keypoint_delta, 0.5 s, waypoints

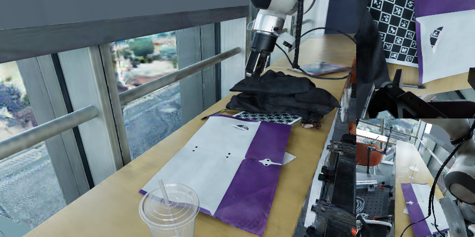R 231 255 818, -29 95 -10, -51 -24 -83, 88. Camera 405, -3 41 91, 100 8 0

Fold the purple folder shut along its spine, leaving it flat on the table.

R455550533469503474477473481
